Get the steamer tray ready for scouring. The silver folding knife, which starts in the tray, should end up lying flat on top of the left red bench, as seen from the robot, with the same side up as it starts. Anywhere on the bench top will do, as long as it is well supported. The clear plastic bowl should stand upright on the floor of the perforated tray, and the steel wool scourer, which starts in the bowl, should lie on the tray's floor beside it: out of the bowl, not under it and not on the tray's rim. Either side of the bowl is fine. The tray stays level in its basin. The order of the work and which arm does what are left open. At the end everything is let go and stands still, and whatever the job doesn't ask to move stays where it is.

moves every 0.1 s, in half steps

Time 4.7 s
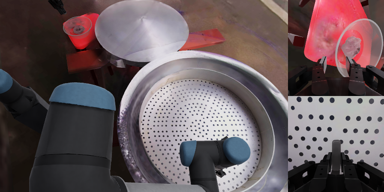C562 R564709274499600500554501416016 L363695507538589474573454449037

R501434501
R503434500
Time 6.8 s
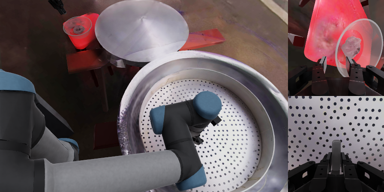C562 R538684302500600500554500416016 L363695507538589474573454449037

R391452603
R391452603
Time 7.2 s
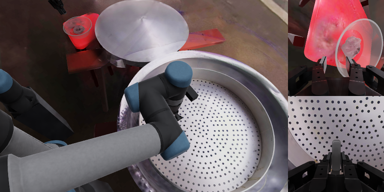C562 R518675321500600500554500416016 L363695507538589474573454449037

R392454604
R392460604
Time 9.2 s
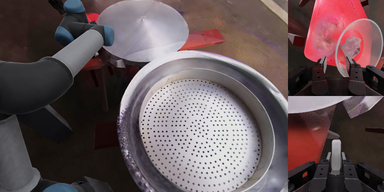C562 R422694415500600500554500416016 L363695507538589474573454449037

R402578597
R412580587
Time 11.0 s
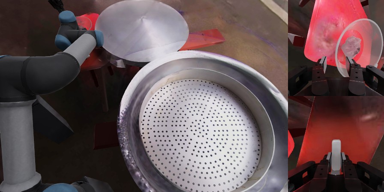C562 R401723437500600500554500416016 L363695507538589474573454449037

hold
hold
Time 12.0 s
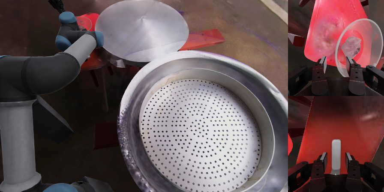C562 R401724436500600500554500416034 L363695507538589474573454449037

R500472500
R507446493 L503510497
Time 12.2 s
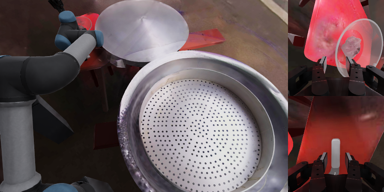C562 R401722436500600499554500416034 L363695507538589474573454449037

R515428487 L506522491
R538408470 L513540484
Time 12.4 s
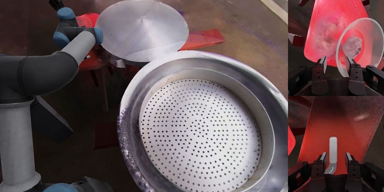C562 R402716434500600499554500416034 L363697506538589474573454449037

R556402457 L518550481
R583404433 L521550481500500500494
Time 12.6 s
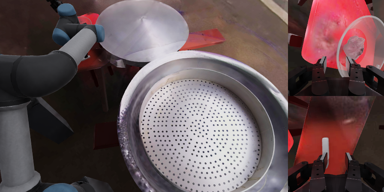C562 R408708430500600499554500416034 L365702504538589474573454449036

R597410418 L520544483500500500494
R609414406 L515532487500500500490
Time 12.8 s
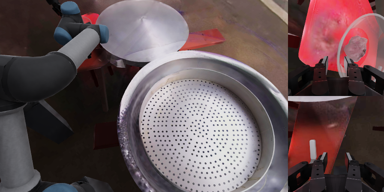C562 R417701422500600499554500416034 L366705503538589474573454449030

R611414407 L511522491500500500495
R612416406 L508510497500500500486
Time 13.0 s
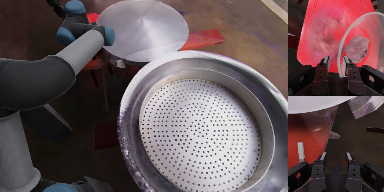C562 R427694413500600499554500416034 L366707502538589474573454449025

R612416406 L507506499500500500490
R614416404 L507504499500500500484
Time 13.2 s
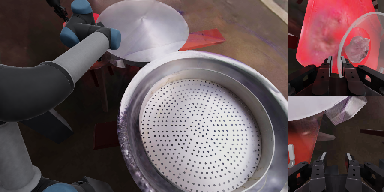C562 R437687405500600499554500416034 L367708502538589474573454449015

R615418403 L504502499500500500492
R614420401 L504502499500500500487
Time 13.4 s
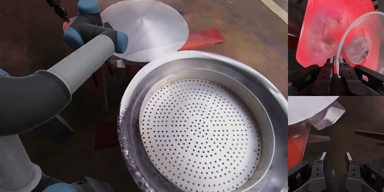C562 R447681396500600500554500416034 L367708502538589474573454450008

R612420400 L504500499500500500494
R612430400 L506500500500500500493
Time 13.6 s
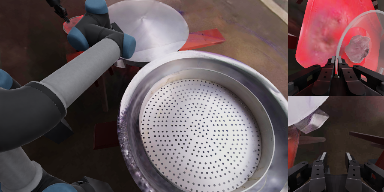C562 R457674387500600500554500416034 L367708502538589474573454450004

R615438400
R618456397 L503492500
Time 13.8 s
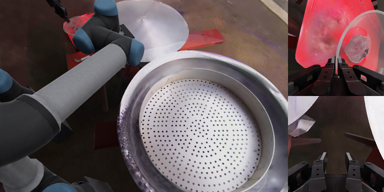C562 R467669378500600500554500416034 L367708502538589474573454450004

R619466393 L501484499
R622482390500500500507 L503466500
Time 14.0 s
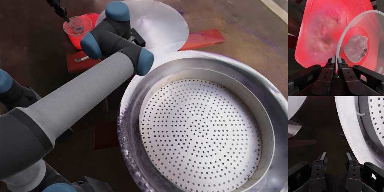C562 R478667369500600500554500416034 L367706502538589474573454450003

R622488390500500500507 L501454501
R623496389500500500512 L503444503
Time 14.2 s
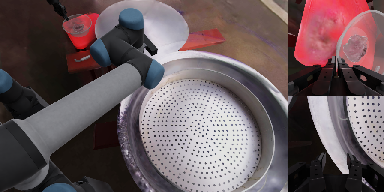C562 R489667359499600499554500416041 L367703502538589473573454450003

R622500390501500499505 L501442501
R622506390501500499509 L503450503
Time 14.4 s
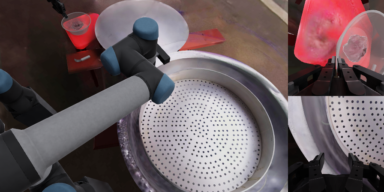C562 R500667349499600500554500416046 L367698502538589473573454450003

R623508391501500499505 L503460503
R622514390500500500511 L503476503
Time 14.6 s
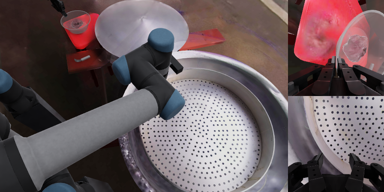C562 R511669339499600500554500416050 L367696502538589473573454450003

R623518391500500500507 L501484501
R622522390500500500511 L501492501
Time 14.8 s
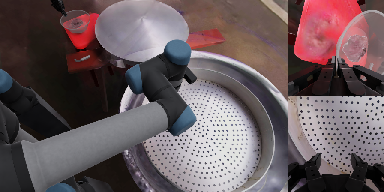C562 R523671330499600500554500416056 L367695502538589473573454450003

R623522391501500499506 L503492503
R622524390501500499511 L501494501
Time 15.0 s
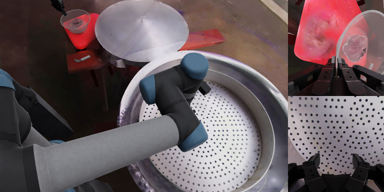C562 R534673320500600500554500416062 L367694502538589474573454450003

R623524391500500500507 L501496501
R623524391500500500512
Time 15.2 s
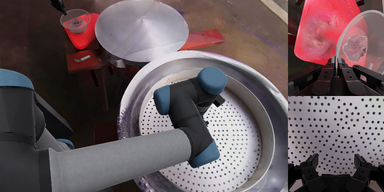C562 R544676310499600500554500416067 L367694502538589474573454450003

R625522393500500500506
R622522393501500499511
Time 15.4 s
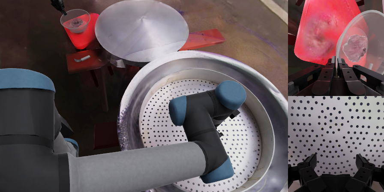C562 R555678300499600500554500416073 L367694502538589474573454450003

R623522394501500499506
R611520404501500499510
